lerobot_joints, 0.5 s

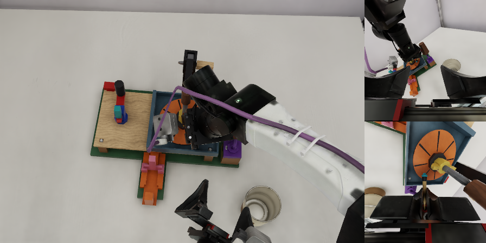R joints 39 103 85 -50 3 -64, 344 -84 115, 31 19 -93, 93 16 34, 9. L joints -90 96 46 53 -63 26, 160 -86 202, 89 -46 1, -42 -82 -40, 91. Camera -12 22 863, 44 -4 -90, -1 -100 4
{"right_j1.pos": 38.8, "right_j2.pos": 103.5, "right_j3.pos": 84.9, "right_j4.pos": -50.1, "right_j5.pos": 3.4, "right_j6.pos": -63.5, "right_grip.pos": 10, "left_j1.pos": -90.0, "left_j2.pos": 96.2, "left_j3.pos": 46.1, "left_j4.pos": 52.6, "left_j5.pos": -62.6, "left_j6.pos": 26.1, "left_grip.pos": 100}

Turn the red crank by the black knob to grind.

{"right_j1.pos": 39.5, "right_j2.pos": 105.9, "right_j3.pos": 85.4, "right_j4.pos": -47.6, "right_j5.pos": 2.0, "right_j6.pos": -61.0, "right_grip.pos": 0, "left_j1.pos": -90.0, "left_j2.pos": 96.2, "left_j3.pos": 46.1, "left_j4.pos": 52.6, "left_j5.pos": -62.6, "left_j6.pos": 26.1, "left_grip.pos": 100}
